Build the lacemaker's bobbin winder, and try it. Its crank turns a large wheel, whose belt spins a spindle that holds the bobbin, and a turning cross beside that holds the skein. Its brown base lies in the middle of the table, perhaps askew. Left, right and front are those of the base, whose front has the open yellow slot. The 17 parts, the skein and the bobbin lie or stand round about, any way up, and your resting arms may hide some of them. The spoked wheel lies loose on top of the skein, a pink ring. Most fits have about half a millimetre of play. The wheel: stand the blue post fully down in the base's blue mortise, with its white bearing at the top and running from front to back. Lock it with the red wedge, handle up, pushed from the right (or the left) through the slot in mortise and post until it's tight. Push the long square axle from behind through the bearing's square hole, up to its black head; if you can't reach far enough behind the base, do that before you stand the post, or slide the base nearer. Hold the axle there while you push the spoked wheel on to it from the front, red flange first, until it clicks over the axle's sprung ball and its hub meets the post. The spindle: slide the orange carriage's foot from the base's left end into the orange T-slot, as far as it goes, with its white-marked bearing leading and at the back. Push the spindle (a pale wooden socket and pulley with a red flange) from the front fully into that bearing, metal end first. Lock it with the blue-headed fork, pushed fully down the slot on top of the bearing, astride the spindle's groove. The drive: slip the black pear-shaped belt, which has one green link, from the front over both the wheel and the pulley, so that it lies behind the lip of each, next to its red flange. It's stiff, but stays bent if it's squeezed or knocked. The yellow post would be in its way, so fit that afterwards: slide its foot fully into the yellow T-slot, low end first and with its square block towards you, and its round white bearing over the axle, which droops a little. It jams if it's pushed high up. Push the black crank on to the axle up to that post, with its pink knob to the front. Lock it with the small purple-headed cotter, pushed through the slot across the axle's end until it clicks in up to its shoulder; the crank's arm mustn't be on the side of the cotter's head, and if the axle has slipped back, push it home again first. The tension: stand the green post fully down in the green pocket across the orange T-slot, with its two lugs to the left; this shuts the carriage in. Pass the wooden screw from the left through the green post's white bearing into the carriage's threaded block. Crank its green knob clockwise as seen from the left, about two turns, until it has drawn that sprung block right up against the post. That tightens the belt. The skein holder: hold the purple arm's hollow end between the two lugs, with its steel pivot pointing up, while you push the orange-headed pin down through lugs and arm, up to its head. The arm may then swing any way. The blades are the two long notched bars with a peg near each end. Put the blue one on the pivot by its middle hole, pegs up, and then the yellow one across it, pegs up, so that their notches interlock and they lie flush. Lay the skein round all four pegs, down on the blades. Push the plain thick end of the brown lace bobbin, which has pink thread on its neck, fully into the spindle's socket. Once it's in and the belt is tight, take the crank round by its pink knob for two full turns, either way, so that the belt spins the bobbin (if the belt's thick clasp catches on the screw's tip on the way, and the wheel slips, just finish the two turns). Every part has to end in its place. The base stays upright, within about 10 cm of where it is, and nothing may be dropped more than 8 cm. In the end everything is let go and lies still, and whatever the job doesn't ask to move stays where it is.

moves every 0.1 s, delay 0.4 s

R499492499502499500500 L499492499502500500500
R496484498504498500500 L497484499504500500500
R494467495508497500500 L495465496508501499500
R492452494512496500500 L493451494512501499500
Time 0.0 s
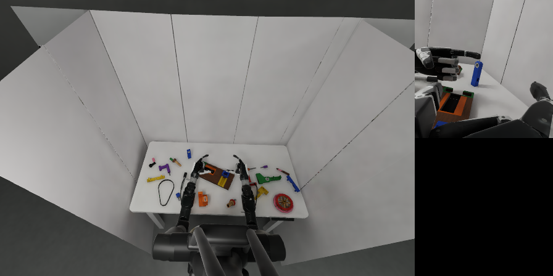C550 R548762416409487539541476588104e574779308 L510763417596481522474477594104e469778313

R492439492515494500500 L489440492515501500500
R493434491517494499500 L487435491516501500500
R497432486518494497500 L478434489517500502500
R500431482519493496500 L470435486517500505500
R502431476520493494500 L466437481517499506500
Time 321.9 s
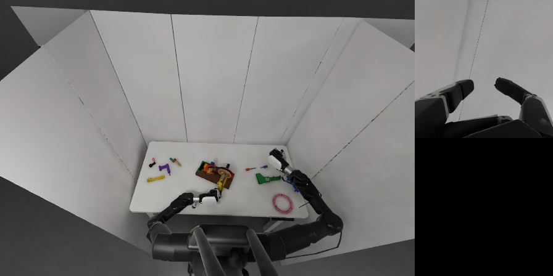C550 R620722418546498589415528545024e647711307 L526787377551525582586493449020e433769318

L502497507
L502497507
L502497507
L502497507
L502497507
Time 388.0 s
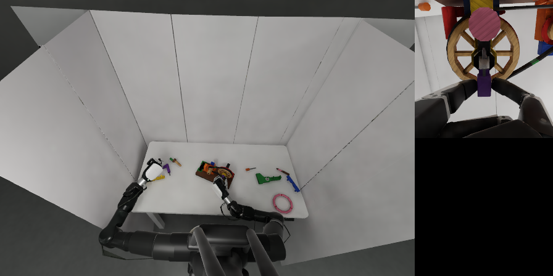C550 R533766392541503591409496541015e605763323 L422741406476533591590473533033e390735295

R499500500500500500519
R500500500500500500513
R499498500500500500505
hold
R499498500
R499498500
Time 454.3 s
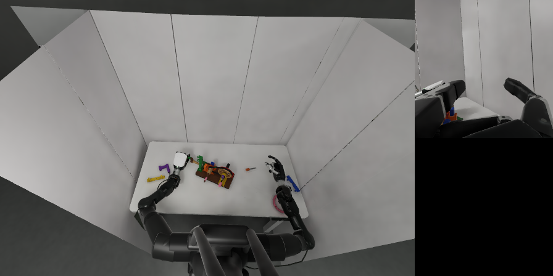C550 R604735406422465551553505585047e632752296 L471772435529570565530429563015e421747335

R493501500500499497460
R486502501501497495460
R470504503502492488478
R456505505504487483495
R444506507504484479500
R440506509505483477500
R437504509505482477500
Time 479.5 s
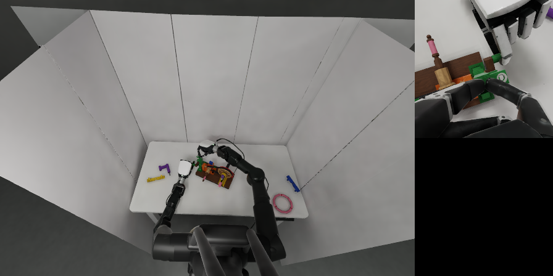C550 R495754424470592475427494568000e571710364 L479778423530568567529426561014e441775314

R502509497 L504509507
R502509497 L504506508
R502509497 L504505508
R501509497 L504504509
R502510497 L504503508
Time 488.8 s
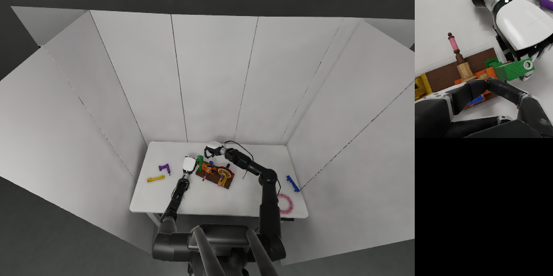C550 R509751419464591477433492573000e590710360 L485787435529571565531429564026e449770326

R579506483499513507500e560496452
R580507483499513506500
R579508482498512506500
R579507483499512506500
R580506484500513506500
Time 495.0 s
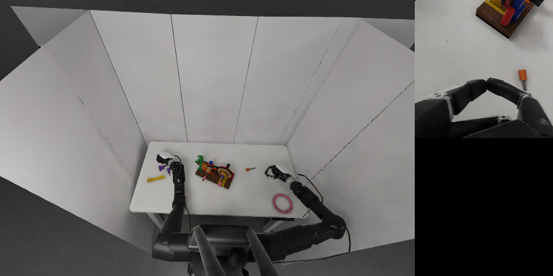C550 R605760393434575502482481597000e648709304 L421791427456588484464499593031e465757343

L498506499e505498502
L501505500
L503502501
L502500501
L502500501
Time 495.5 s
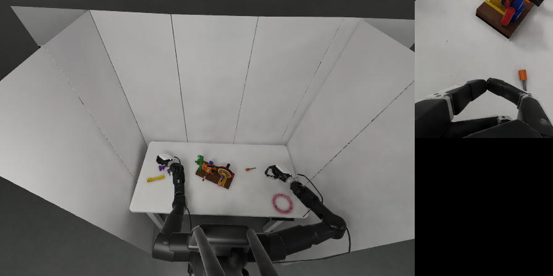C550 R605760393434575502482481597000e648709304 L420795427456589484463499593032e465758343

L502500501
L502500501
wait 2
L500501500499500500495
L499501500500500500495
L499501499500500500489
L498502499500500500490
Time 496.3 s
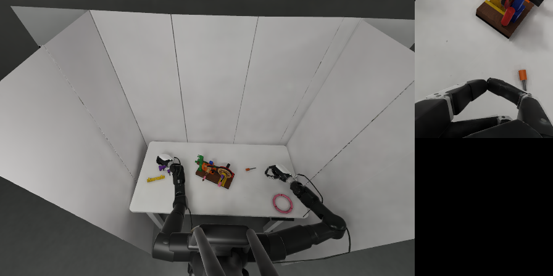C550 R605760393434575502482481597000e648709304 L420796427457589483464500593032e466758343

L498501499500499500477
L498500499500499500481
L498501499500499500485
L498501499500500500485
L498501498500500500485
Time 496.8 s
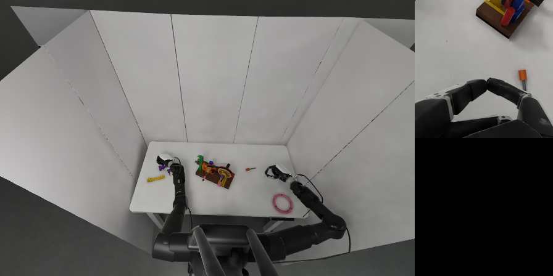C550 R605760393434575502482481597000e648709304 L420796427456588483464500593020e466757343

L498500499
L498501499
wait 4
L501497500
L502494500
L501485501
L500475503
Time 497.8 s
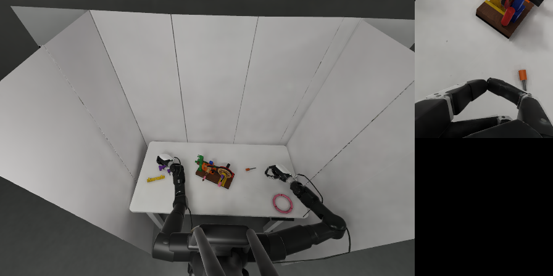C550 R605760393434575502482481597000e648709304 L420796427457589484464500593019e466757343

L494468505503502502490
L488464506504503503490
L474458508508506506490
L461454510511508507490
L449451510513509509490
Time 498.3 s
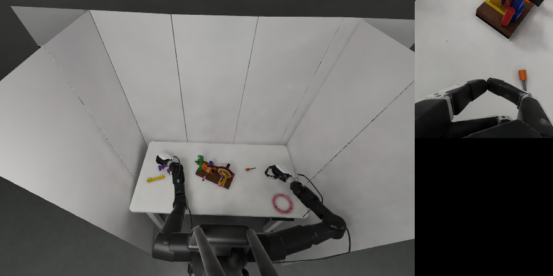C550 R605760393434575502482481597000e648709304 L420792426458589483464501593019e465758343

L443451510514510510490
L445455508513509510490
L448460505511508509490e451492491
L462470503507505506490e460491493
L471477501504502507490
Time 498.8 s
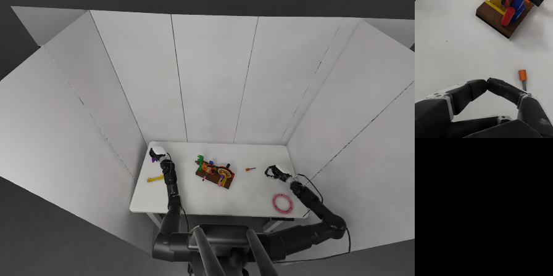C550 R605760393434575502482481597000e648709304 L408772433450587504480484597019e456758342

L485488501502501504490
L495495501
L499498501
L500497501
L500497501
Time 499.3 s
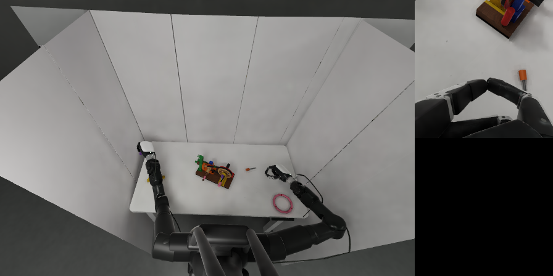C550 R605760393434575502482481597000e648709304 L391758436444580523492467594019e440755340

L500498501
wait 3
R492504499500497498534
R484508498500493495534
R471515502501487489520
R459521504502482483506
R452524513504481479500
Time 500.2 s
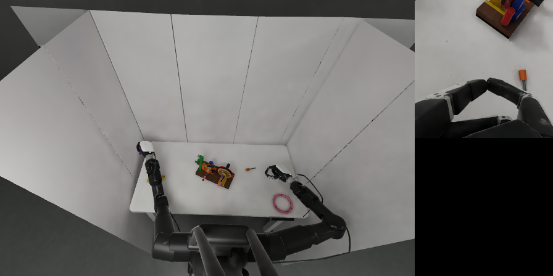C550 R605760393434575502482481596005e648709305 L390757436444579523493467594019e439755340

R451525520506482476500
R456522531508488473500
R461519538510493472500
R471513542510500475500
R479510541509506478500
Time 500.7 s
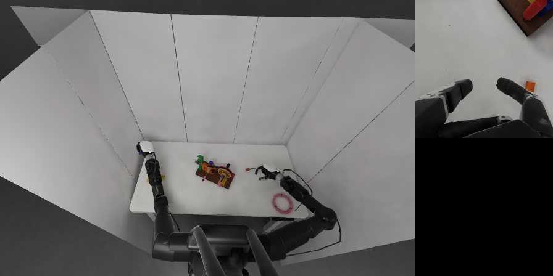C550 R593771396460591492455488588028e643713315 L390757436444579523493467594019e439755340

R488507533507510483500e468515529
R492505524505511488500e471547509
R496505515503513492500
R497513506500516499500
R499522500498514500500
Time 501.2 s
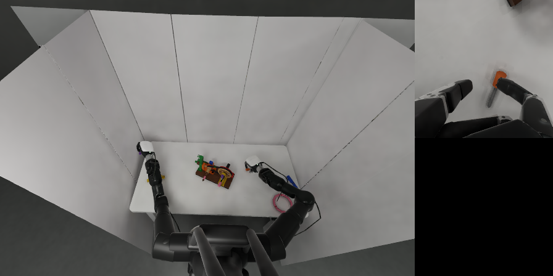C550 R582779415506600504451500587028e629719335 L390757436444579523493467594019e439755340

R500525499499513500500
R499526498499509500500e474538491
R497530496498506502500
R497526496497502502500
R499518497
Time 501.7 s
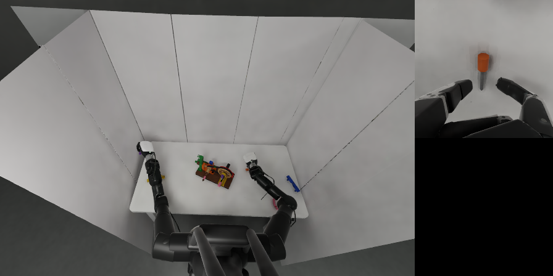C550 R584781423524597508470500596028e616740337 L390757436444579523493467594019e439755340

R500508499e492512494
R500504499e493511495
R498505497
R500505497
R500503498
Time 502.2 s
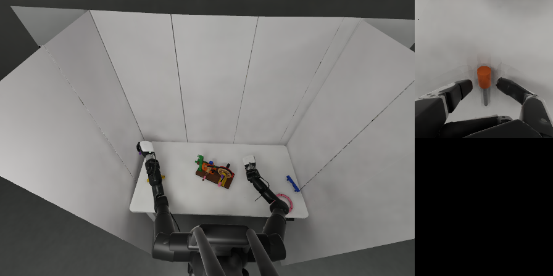C550 R584789423525597505477501597028e609750335 L390757436444579523493467594019e439755340

R500502499
R500502499
hold
hold
R501503500
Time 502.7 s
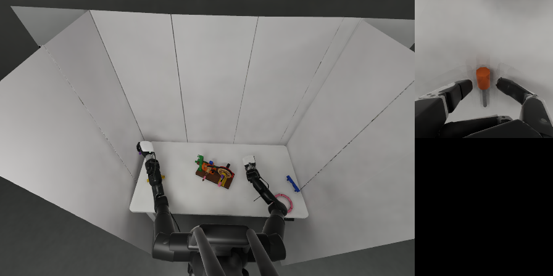C550 R584790423524597505477501597028e608752334 L390757436444579523493467594019e439755340

R500505500
R500507500
R500508500e488515493
R500508500e485517492
R497510497
R498509498
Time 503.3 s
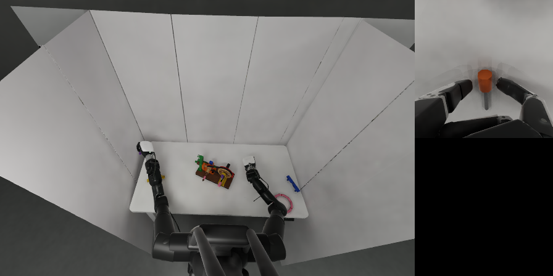C550 R584792422524597504477502597028e607753333 L390757436444579523493467594019e439755340

R500506500
R500503501e491508496
Re492508496
R498501499
R499501499
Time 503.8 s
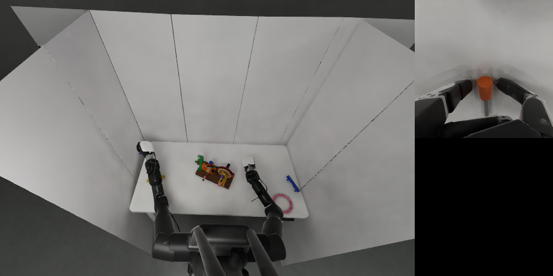C550 R584795422524597504477502597028e603758331 L390757436444579523493467594019e439755340

hold
hold
R500500501501500500495
R501500501501500500495
R501501501500501500490
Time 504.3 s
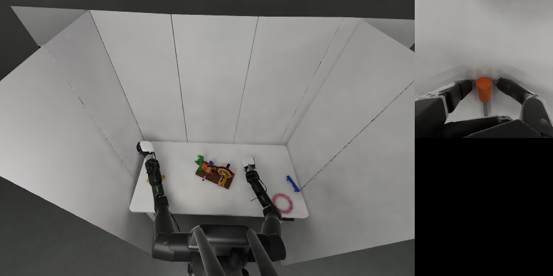C550 R584795422524597504477501597028e601760330 L390757436444579523493467594019e439755340

R502501501500501500492e491506498
R501501501500500500480e492506497
R498502499500500502483
R500502499499500501487
R500503499499500500487
R500502499500500500487
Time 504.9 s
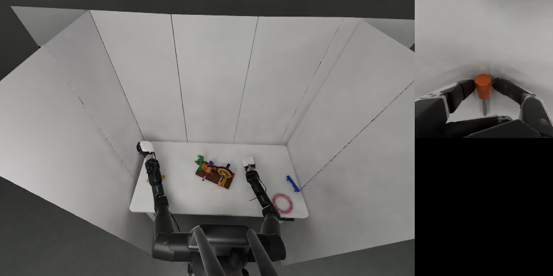C550 R585795423525597505477501597019e600760330 L390757436444579523493467594019e439755340

R500502499
hold
hold
hold
hold
hold
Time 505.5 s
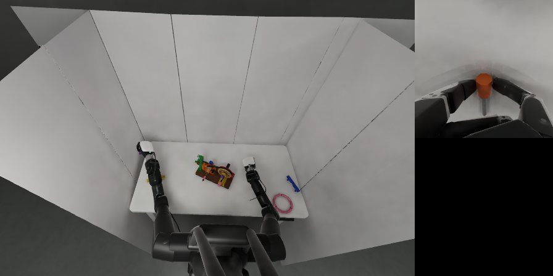C550 R584795423524597506477500597017e599761330 L390757436444579523493467594019e439755340

R501497500
R502493500
R502484500
R501475501
R507465504504500499490e504495503
R512455508507499499490e508494502
R525450509512499499490
R538447510516500498490
R549445509519500498490
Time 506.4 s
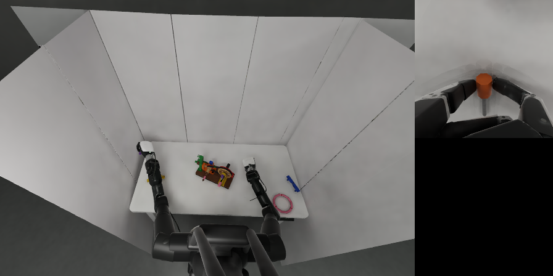C550 R585793421524597502478503597017e600760329 L390757436444579523493467594019e439755340

R553446508519500497490
R551450507517501497490
R547453506516501497490
R533465504512500498490
R523476502507500498490
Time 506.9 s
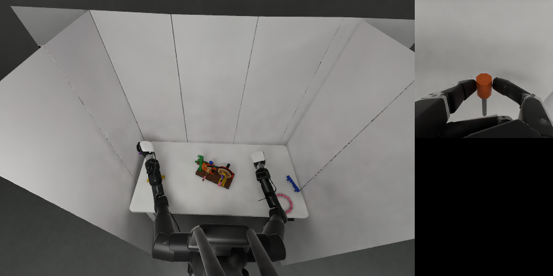C550 R599771424526594523477483596017e609757326 L390757436444579523493467594019e439755340

R511487502504500499490
R503491502
R500493501
R500493502
R499493502
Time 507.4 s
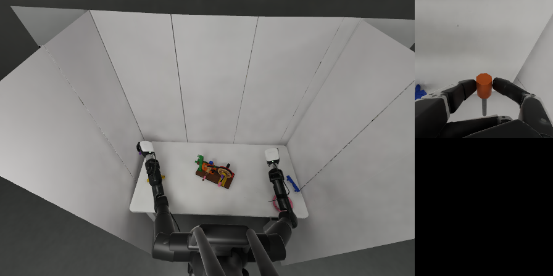C550 R616757425530587539477467591017e619753321 L390757436444579523493467594019e439755340

R499492502
R499494502
R499496501
R499497501
R500498501
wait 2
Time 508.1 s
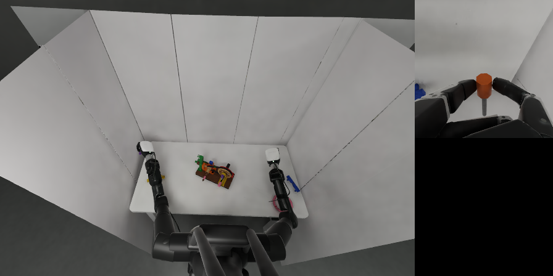C550 R616756426530587540477466591017e620753321 L390757436444579523493467594019e439755340

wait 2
L502496499503502499490
L503492498506504497490
L507480498513510494490
L509472497519514491490
L514463496522517490490e477508478
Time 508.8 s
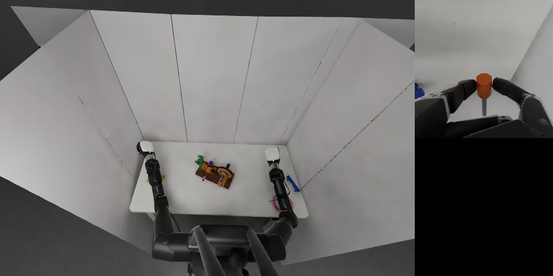C550 R616755426530586541477465591017e620753321 L391757437444579524493467594019e438755339

L518462497523519488490e474504478
L520462494520520490490
L523463493518520489490
L528464491517521487490
L530466490515521486490e482497489
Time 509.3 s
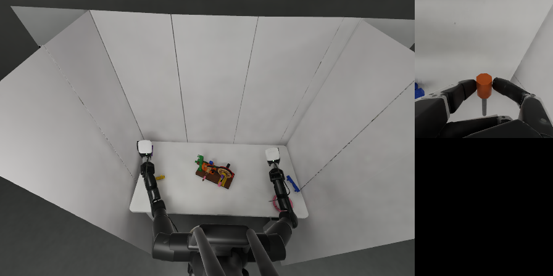C550 R616755426530586541477465591017e620753321 L400744438470576558507441580019e434758334

L530469486512520486490e478496486
L527475483509520488490
L528477480507521486490
L529478479505521485490
L528483477501521484490
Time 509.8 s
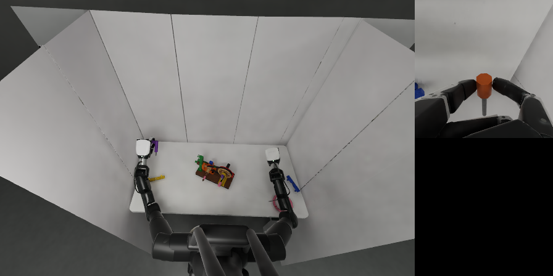C550 R616755426530586541477465591017e620753321 L417724434517555582513416553019e427758329

L529485475499522482490
L529489475495522480490
L530491475493522479490
L528495476489520478490e500508488
L527499477486519477490e502511487
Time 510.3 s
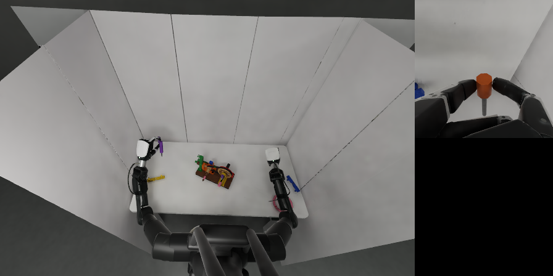C550 R616755426530586541477465591017e620753321 L432711423562533571501409541019e418756324

L527507480483518478490
L526509481481517477490
L525514483478515478490
L524517484477513479490
L523521485475511480490
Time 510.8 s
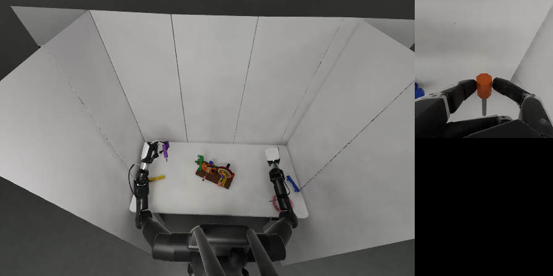C550 R616755426530586541477465591017e620753321 L444706410592510538484422560019e417758319

L523523486474510481490
L523525487474508482490e468486473
L523529487473507486490e456473473
L520536486472506491490
L520536485472506491490
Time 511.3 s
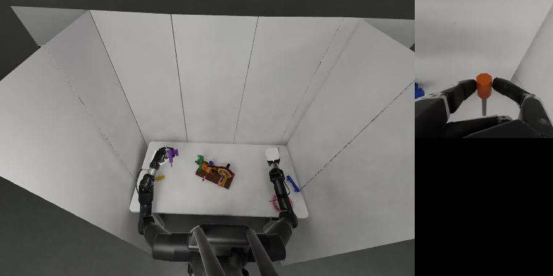C550 R616755426530586541477465591017e620753321 L456713403597483515479462590019e419763313

L522535483471506490490e474474490
L525535482470507491490e479477495
L523532482473506492490
L522528483475505492490
L517519487482503494490e492487504
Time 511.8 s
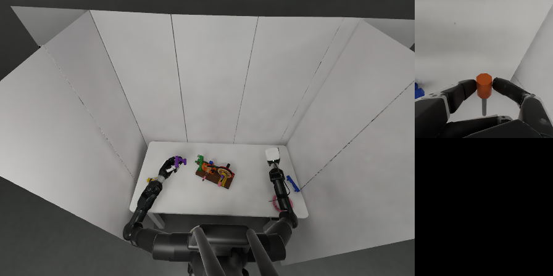C550 R616755426530586541477465591017e620753321 L467726396591462517488516598019e406755305

L512512492489502497490e491485505
L505502497496501500490
L501498500
L500497501
L500497500
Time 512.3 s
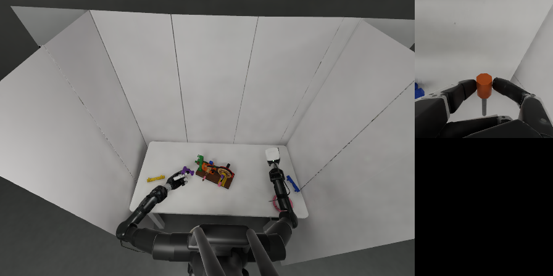C550 R616755426530586541477465591017e620753321 L477742388587460528501558581019e401749304

L500498500
L500498500
L501498500
hold
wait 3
L499493503499499499490
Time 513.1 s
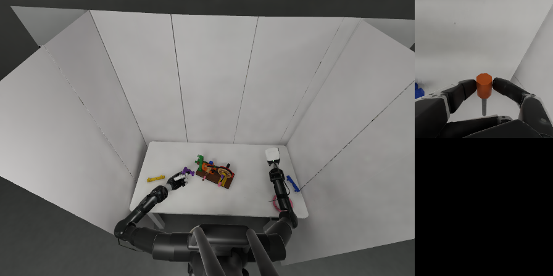C550 R616755426530586541477465591017e620753321 L478742387588461528501560580019e399746305

L498487505498498499490
L498471511495496499490e490470520
L497458517493495498490e488456530
L496451527490492500490
L495450535486489499490
L496459542483488497490
L496468548481486496490e515451550
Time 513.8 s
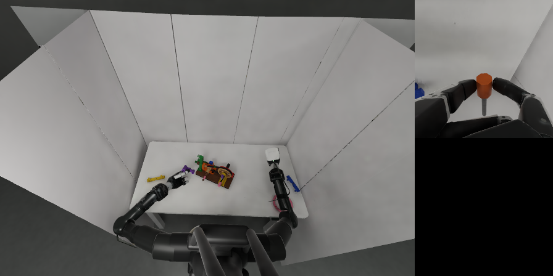C550 R616755426530586541477465591017e620753321 L478737390585460535501567574019e399741310

L498492549479486495490e518457544
L498508549480486496490
L498527543481487496490
L501540537482489497490e523493527
L501551530484491497490e522503522
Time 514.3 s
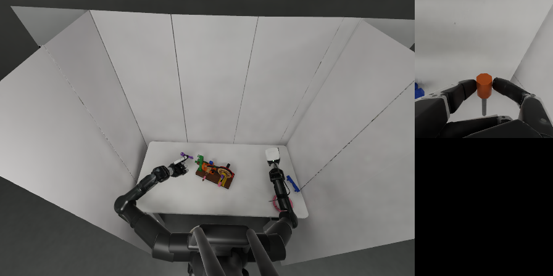C550 R616755426530586541477465591017e620753321 L475725407573475564492590544019e401723330

L500555527486492497490
L502555521488494497490
L504555516490495498490
L509544507493497498490
L513533501495498498490
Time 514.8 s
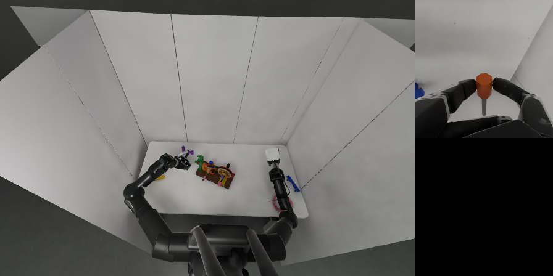C550 R616755426530586541477465591017e620753321 L473742425556495582491599512019e411717343

L512518498
L510509497
L505504497
L503503498
L502502499
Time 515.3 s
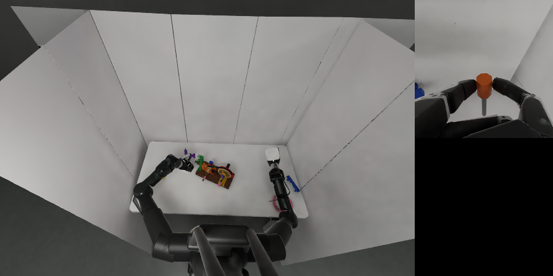C550 R616755426530586541477465591017e620753321 L476761429551504586494600499019e419724347

L501503500
L501502500
L501502500
L501502500
hold
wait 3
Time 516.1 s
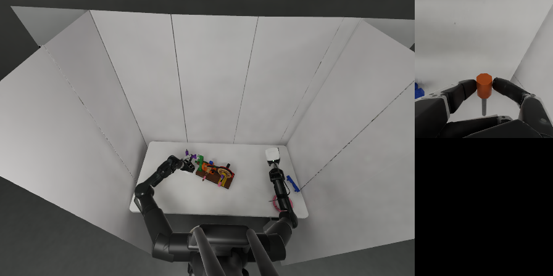C550 R616755426530586541477465591017e620753321 L478762429550505586494600498019e420725347

L502499499
L505498499500500501490
L507498498
L510498497
L508499497
L507500497
L506500497
L506501496
